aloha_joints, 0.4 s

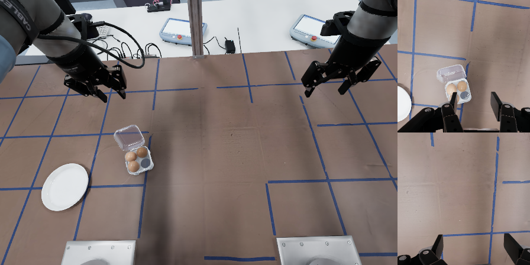R joints 80 -85 91 -89 -95 -9, 512 -352 291, -14 -5 -99, -1 -100 6, 88. L joints -89 -91 -93 -83 88 -6, 519 245 316, 4 -4 -100, 13 -99 4, 52. Camera 222 -14 694, 42 4 -91, -2 -100 -5
[-1.548, -1.597, -1.630, -1.440, 1.534, -0.109, 0.59, 1.393, -1.476, 1.580, -1.562, -1.655, -0.160, 1.00]

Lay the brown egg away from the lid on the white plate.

[-1.597, -1.620, -1.756, -1.223, 1.630, -0.199, 0.60, 1.393, -1.476, 1.580, -1.562, -1.655, -0.160, 1.00]
